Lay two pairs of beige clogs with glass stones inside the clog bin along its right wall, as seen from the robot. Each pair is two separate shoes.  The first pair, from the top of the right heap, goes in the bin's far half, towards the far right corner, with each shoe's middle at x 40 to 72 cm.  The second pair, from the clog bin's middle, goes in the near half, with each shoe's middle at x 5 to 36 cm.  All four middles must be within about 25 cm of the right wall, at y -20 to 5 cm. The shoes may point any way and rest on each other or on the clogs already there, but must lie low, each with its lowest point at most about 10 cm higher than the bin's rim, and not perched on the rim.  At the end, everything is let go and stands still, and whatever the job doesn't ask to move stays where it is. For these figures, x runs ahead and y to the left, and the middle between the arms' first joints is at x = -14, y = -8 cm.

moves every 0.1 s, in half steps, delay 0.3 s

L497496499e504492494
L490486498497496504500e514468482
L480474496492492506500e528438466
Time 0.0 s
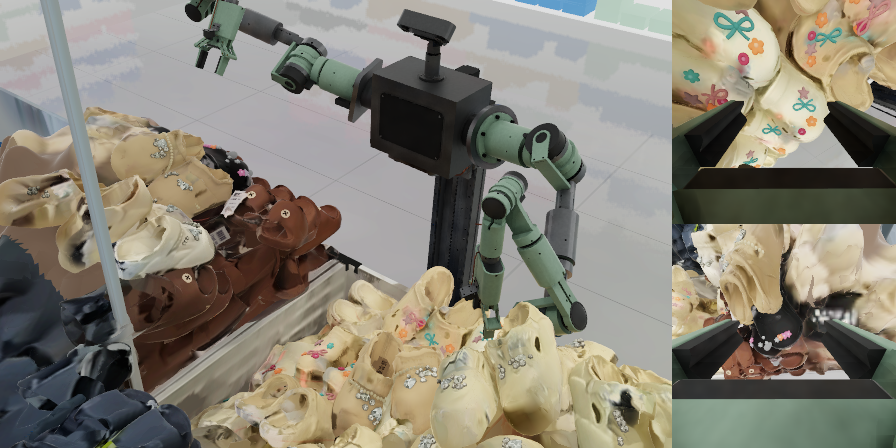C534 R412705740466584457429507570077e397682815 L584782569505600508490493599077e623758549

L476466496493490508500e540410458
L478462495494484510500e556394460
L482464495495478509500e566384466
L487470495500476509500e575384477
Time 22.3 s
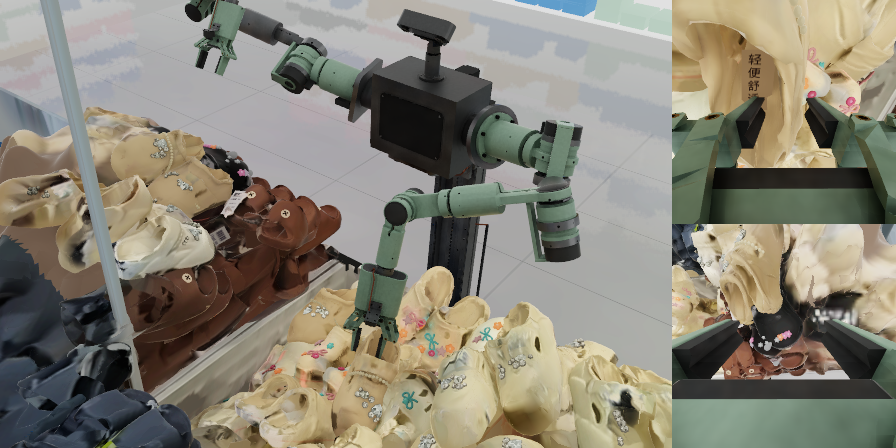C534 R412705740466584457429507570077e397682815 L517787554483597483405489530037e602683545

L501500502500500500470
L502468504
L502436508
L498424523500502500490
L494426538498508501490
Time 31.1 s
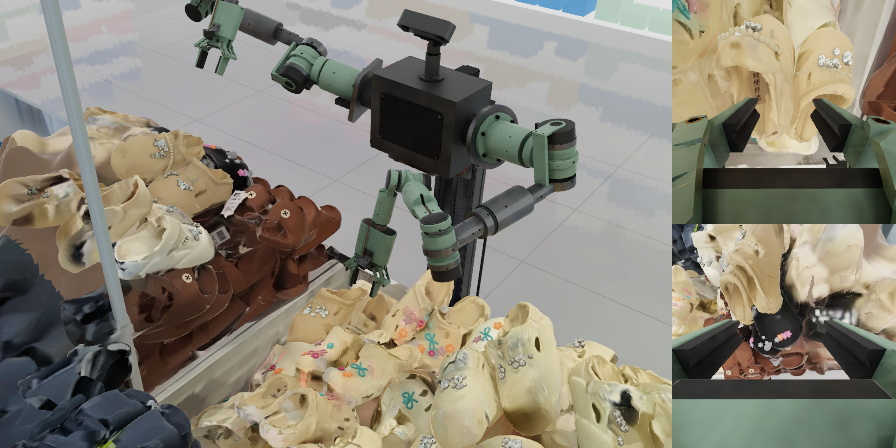C534 R412705740466584457429507570077e397682815 L519815643480598493419488557055e554718575

L490406461
L499406456
L505408451
L518416445
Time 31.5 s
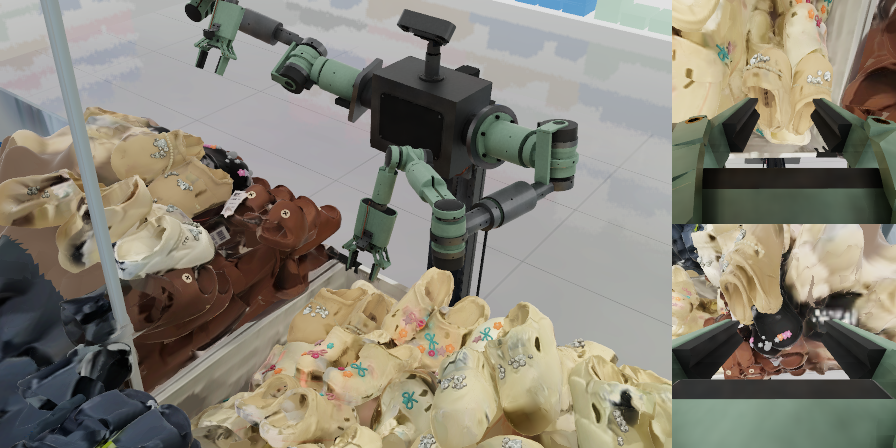C534 R412705740466584457429507570077e397682815 L518795635481598493419488558055e559706568

L527422440
L535428434e566478453
L539432434e570486453
L542434435
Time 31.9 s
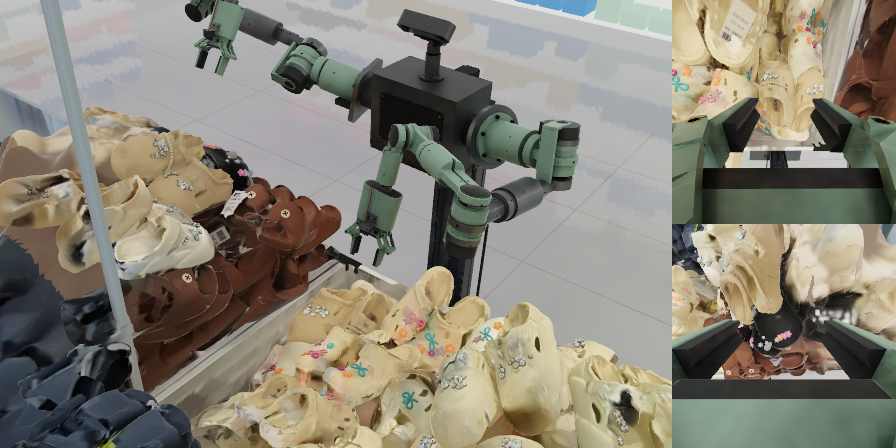C534 R412705740466584457429507570077e397682815 L520776624480598493419488557055e569694560

L541432433
L539432434
L541432433
L541432433
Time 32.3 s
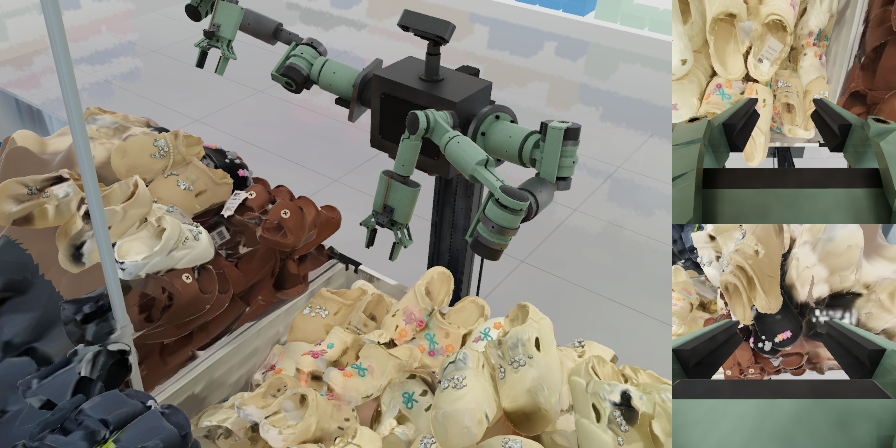C534 R412705740466584457429507570077e397682815 L529761610480598493419488558055e585688551

L540432436e569494478
L542432435e565498482
L542434435
L522462463
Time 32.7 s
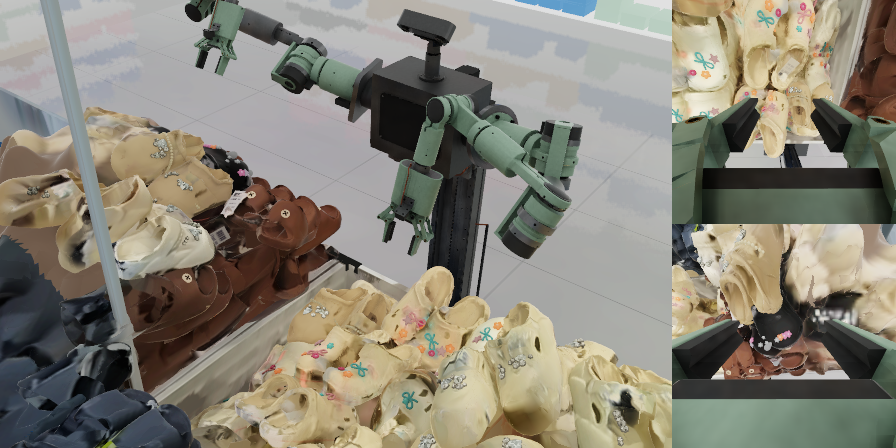C534 R412705740466584457429507570077e397682815 L538747596480598493419488558055e601684545

L505492491
hold
hold
R500498496e500494496
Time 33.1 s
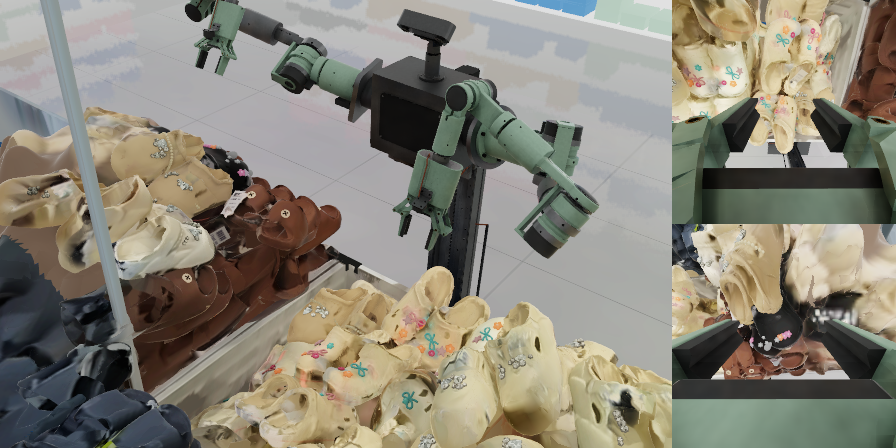C534 R412705740466584457429507570077e397682815 L544736586480598493419488557055e611683542

R498496487507500501500e499476485
R497494475514500502500e501452466
R497492461519502507500e502432450
R496494451524504508500e506418430
R495496440529504508500e513410412
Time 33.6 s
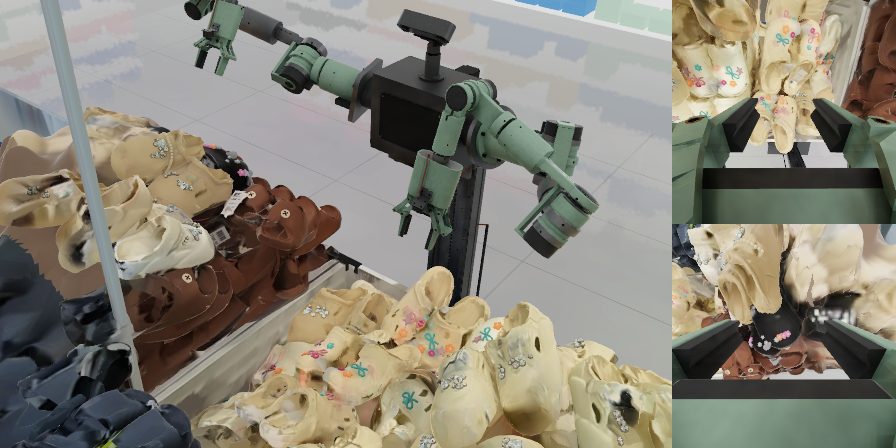C534 R412704739465585460429504570077e398678812 L544736586480598493419487557055e611683542

R496502431532504511500e519408397
R496508427532504516500e528410382
R494514423534504519500e538418371
R496520422533506522500e547426362
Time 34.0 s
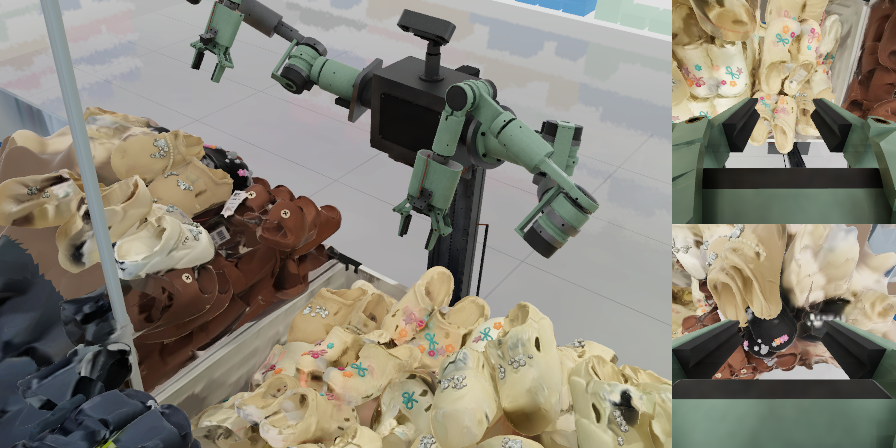C534 R411703727459589478431486571077e400661796 L544736586480598493419487557055e611683542

R496524422530506525500e554440359
R495528425528502526500e557456361
R495528429526500525500e561470368
R496526437521502525500e562482381
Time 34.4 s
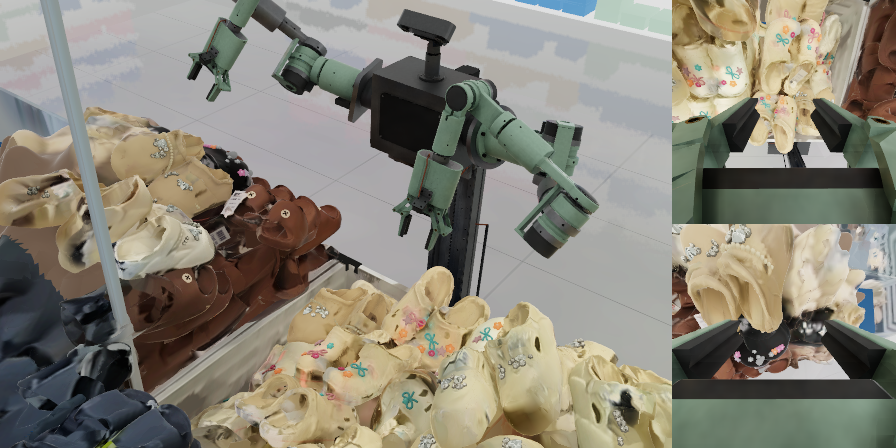C534 R410706711446584501438460568077e408645769 L544736586480598493419488557055e611683542

R498524445518500524500e560492393
R500522453514498520500e550498416
R499516465510498515500e539502439
R499508480506498508500e523502465
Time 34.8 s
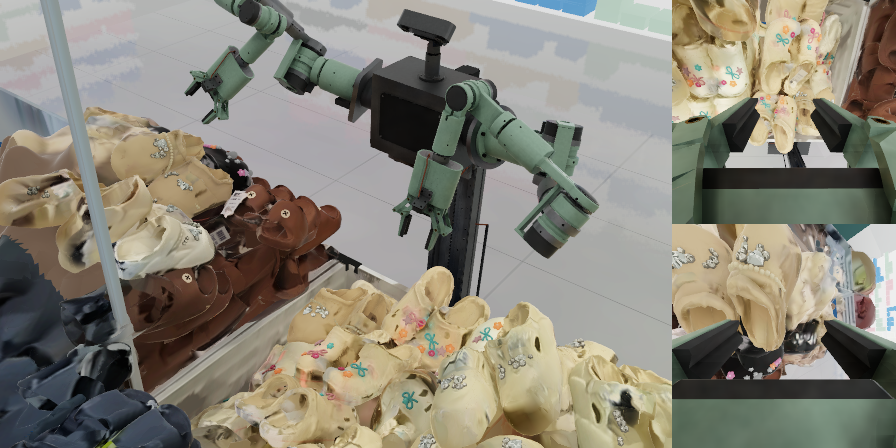C534 R408712696431571516449438559077e420638743 L544736586480598493419488557055e611683542

R501502493e509500487
hold
hold
hold
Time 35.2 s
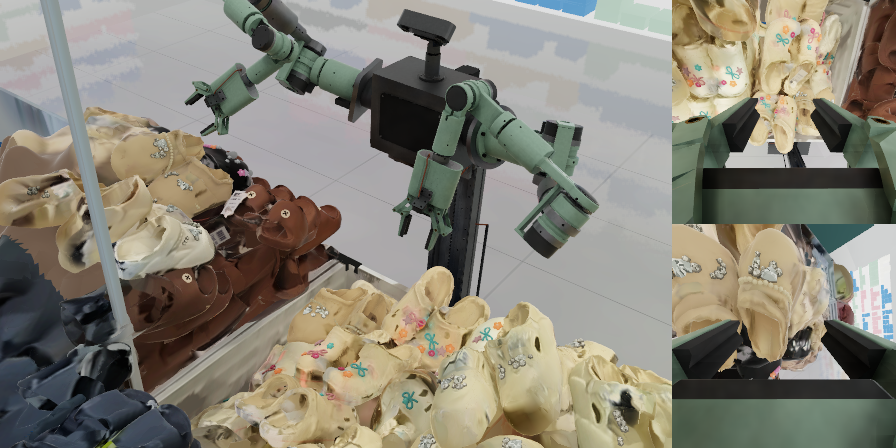C534 R408715690425563519455430555077e427638732 L544736586480598493419488557055e611683542

hold
R494510505500500500480
R487518511500500500480
R486520513500498500485
R485520514
R490510507
R490510507
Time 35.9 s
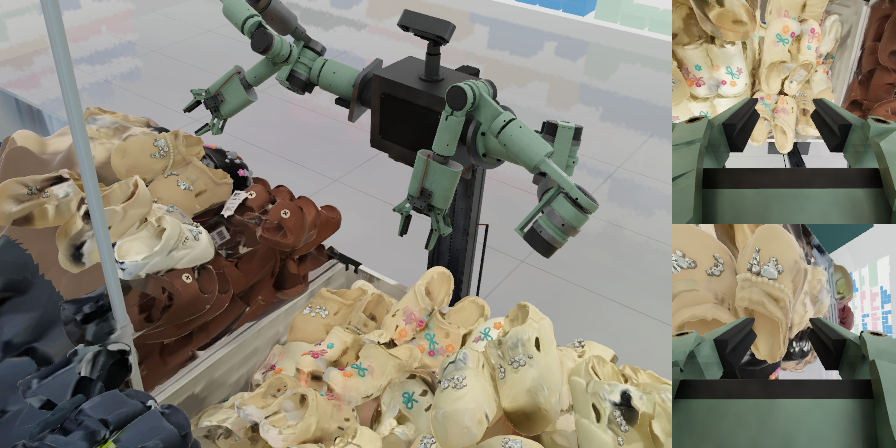C534 R407717691425563519454429554053e426639732 L544736586480598493419488557055e611683542

R486518511
R486520511498498501500
R486518511
R490510507
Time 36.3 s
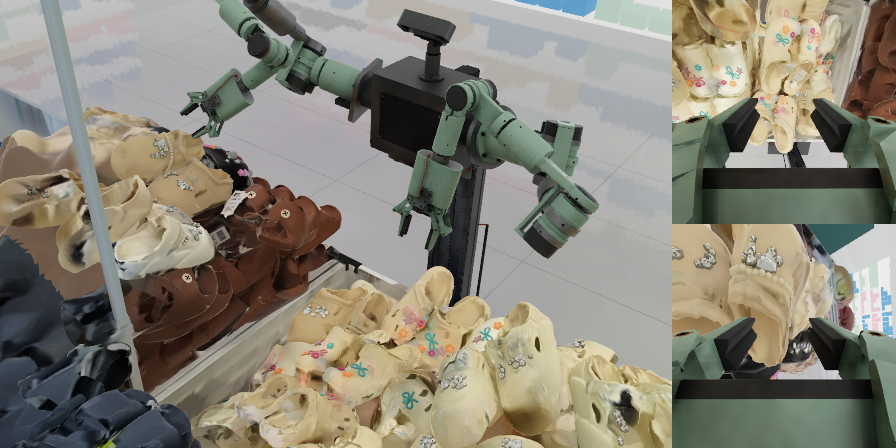C534 R404720693425563518454429554054e424640734 L544736586480598493419488557055e611683542

R492510506
R487514506
R487514506
R490512507
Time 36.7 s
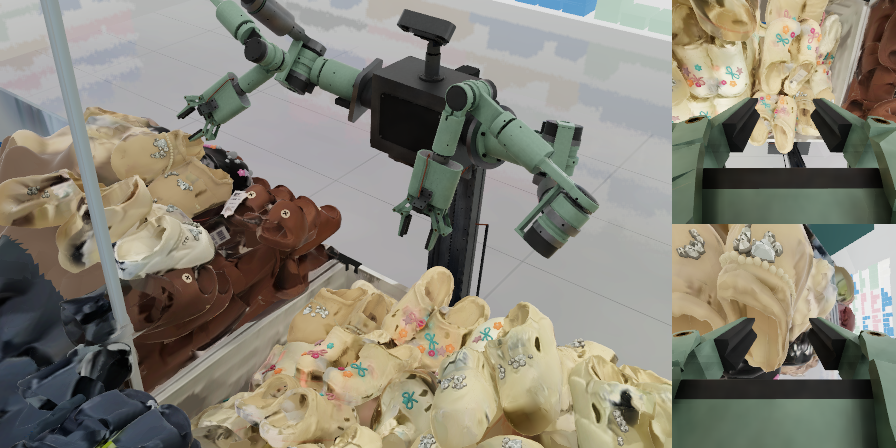C534 R402723695424563517454429554054e421641735 L544736586480598493419488557055e611683542

R490512507
R489510505
R493506503
R495506503
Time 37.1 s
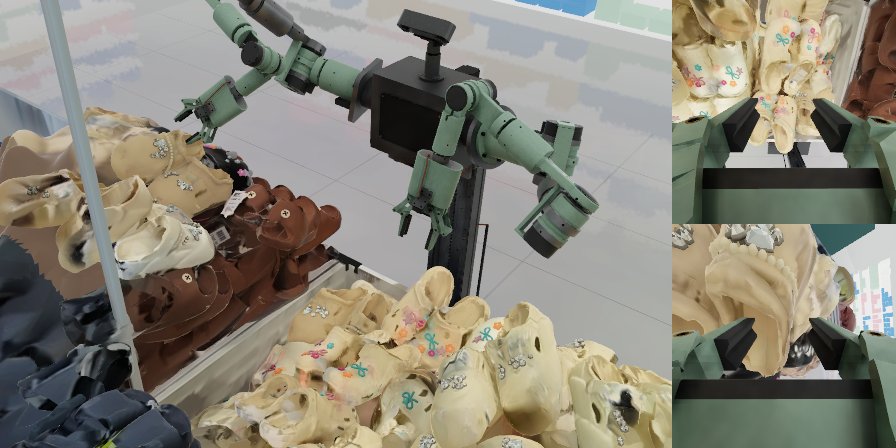C534 R399726697424563517454429554054e420642736 L544736586480598493419488557055e611683542

R493508503
R493508503
R495506503
R495504503
